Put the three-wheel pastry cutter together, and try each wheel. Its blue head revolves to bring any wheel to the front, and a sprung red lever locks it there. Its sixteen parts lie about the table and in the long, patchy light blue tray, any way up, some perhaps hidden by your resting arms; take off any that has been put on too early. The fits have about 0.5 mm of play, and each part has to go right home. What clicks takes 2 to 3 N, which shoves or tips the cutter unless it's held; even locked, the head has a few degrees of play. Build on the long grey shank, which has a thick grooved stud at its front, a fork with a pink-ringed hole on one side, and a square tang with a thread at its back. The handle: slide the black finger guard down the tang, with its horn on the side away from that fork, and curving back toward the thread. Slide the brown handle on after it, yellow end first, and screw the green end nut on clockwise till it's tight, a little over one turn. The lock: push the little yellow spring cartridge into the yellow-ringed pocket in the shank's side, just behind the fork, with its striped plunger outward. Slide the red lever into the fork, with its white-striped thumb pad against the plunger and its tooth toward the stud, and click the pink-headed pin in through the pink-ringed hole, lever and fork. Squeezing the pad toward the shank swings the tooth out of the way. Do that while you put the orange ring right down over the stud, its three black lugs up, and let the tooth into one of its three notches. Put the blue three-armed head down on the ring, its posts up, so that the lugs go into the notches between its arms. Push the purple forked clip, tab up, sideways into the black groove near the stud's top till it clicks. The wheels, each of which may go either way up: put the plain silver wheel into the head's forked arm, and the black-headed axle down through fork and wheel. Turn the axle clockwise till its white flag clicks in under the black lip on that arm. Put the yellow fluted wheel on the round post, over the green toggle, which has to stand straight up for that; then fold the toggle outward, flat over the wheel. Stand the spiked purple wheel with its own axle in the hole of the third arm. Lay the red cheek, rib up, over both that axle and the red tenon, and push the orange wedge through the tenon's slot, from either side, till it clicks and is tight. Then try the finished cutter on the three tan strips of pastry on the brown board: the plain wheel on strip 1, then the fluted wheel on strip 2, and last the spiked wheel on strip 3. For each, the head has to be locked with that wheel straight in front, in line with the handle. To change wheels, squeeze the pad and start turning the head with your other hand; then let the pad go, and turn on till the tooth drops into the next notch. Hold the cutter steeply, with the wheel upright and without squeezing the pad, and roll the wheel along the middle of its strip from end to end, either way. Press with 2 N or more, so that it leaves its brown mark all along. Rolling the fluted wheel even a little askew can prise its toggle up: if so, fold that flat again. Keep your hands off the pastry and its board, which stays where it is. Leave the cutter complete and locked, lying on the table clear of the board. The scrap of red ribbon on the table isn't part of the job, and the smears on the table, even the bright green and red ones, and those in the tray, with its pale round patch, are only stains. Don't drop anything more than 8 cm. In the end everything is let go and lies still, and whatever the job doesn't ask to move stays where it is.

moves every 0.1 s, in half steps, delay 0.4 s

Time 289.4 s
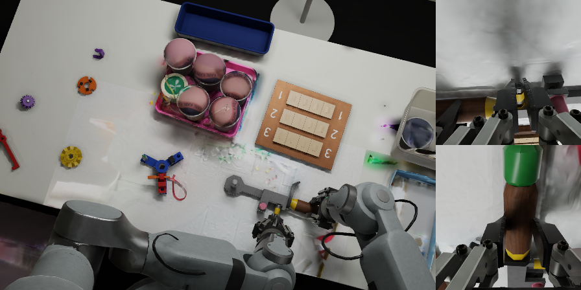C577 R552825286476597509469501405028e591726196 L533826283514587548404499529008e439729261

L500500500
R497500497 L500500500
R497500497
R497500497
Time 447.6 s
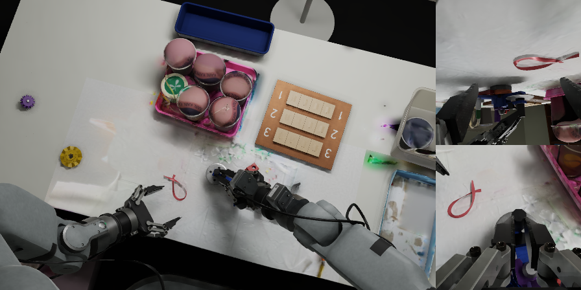C577 R497813305439561551565501576013e599719217 L472819290566564539448501586079e392687282

R497502495498538500490
R496502493498536500490
R497500495498536502490
R497502495498538502490e439530452
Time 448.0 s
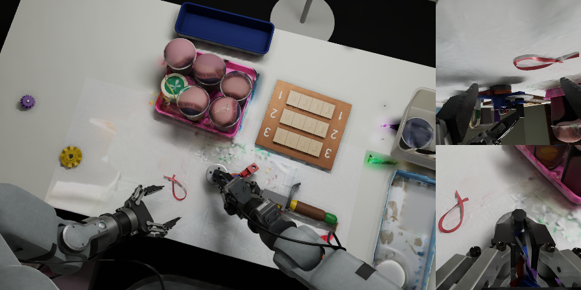C577 R497813305453561564581501559013e595723209 L472819290566564539448501586079e392687282

R497500497500522502490e458520466
R497502495500508502490
R506502501
R505502503
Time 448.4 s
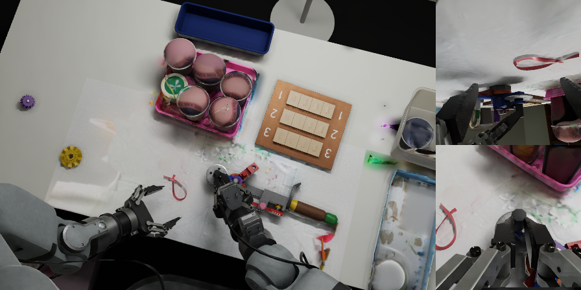C577 R496813304472561574594501535013e587728202 L472819290566564539448501586079e392687282

R504502501
R504502501
R504500501
R504500501
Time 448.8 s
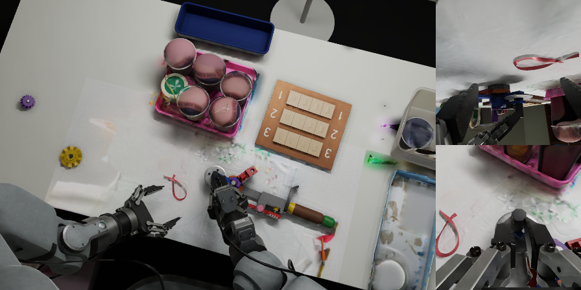C577 R496813304473561575594502533013e583730199 L472819290566564539448501586079e392687282

R504500501
R504500501
R504502501
hold
hold
R502500502500500500514
R502500502500500500514
R502500502500500500512
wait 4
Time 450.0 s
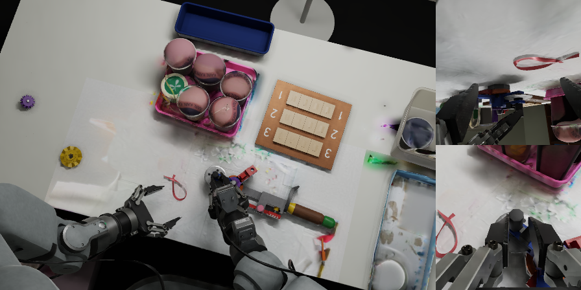C577 R496813304473561575595502533025e584730199 L472819290566564539448501586079e392687282

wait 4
R511478473 L455498518494496509493
R519454445 L409494536486494519493
R531432442495482495523 L384488551485492524495
R534416456492466493523 L390486552484492522500e448424478
R574416482494460491516 L394486549484492522500e454432475
R594432482494458489500 L391486556486492521500
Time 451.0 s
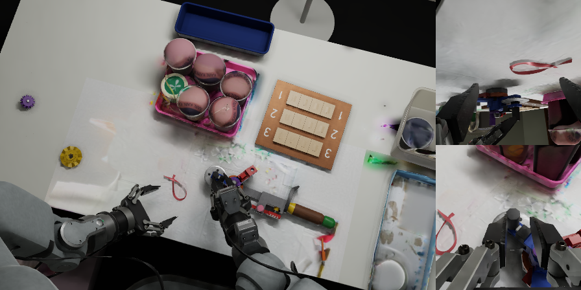C577 R500810300474561575595501532026e590726198 L463820292561570537447502585075e389682281

R617462481491458486500e604396498 L395484555486492521500
R616480479491458486500e581402497 L387488555487492523500
R623496480488460484500 L387488555488492523500
R627504481488460482500 L387488557488490523500
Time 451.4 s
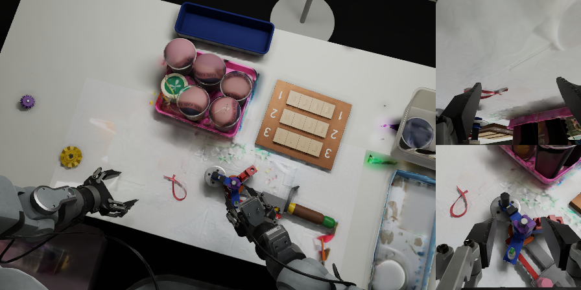C577 R513797291459568561582498557047e609712196 L441818301547583530442503582074e380668278

R613532484488462482500 L385488555487490523500
R599556485486464483500 L385488555487490523500
R573594487485466485500 L429492540495494515500
R556616494485468485500 L476496520
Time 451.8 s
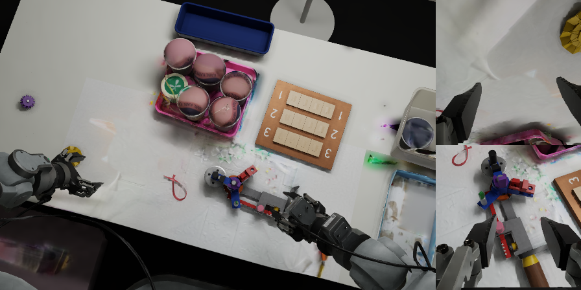C577 R536796286451577540561498579047e624695198 L419817310531593522437502578074e376660275

R527580494490482490500e475542534
R516530501497496495500e489518504
R504504499
R497502497
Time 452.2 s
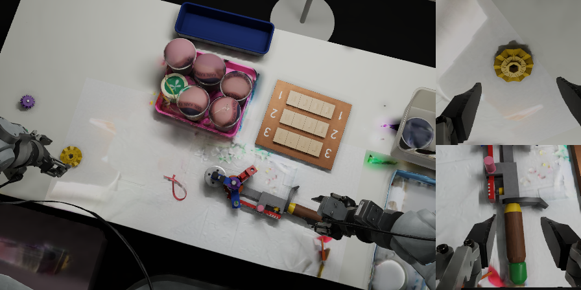C577 R550811283451585519538501593047e626692204 L404815317520596518434499575074e376657275

R497502497
hold
hold
hold
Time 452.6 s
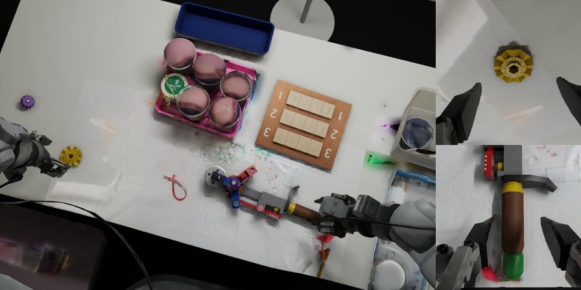C577 R552815283453587517536502593047e623697207 L404815317520596518434499575074e376658275

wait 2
R486516503 L504520501
R475528505 L507534503
R472530504 L504538501
R490520500 L498522502
R496518501 L498518502
R497520503 L501518506
R490520502 L501520504
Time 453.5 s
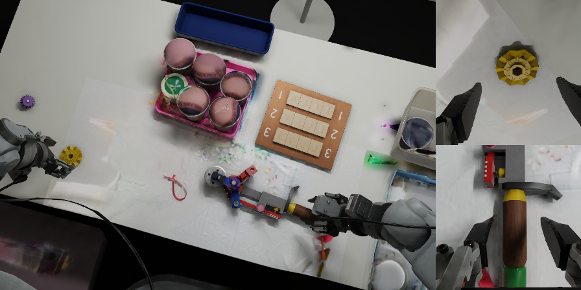C577 R548818284453586517536502593047e621699209 L406820317520596518435499576074e379660278

R492516502 L499518504
R494516501 L499516504
R498512500 L499510504
R498510498 L499508504
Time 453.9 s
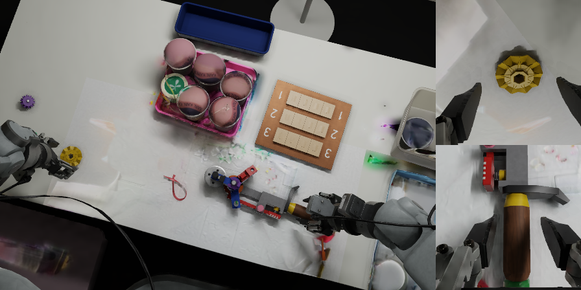C577 R546821285453587516536502593047e619702210 L407824317520596518435499576074e381663280

R498510500 L499508504
R496510501 L501508504
R498510500 L501506504
R502506500 L501504504
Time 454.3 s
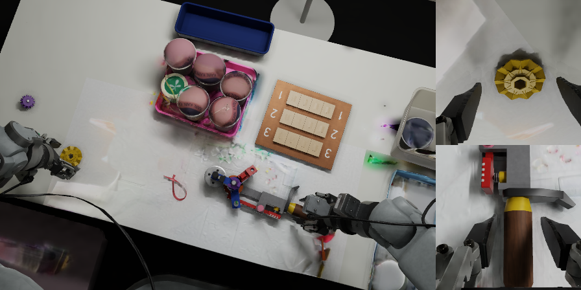C577 R545824285453587517536502593047e617704211 L407826318520596518435499576074e383666282

R502504498
hold
hold
hold
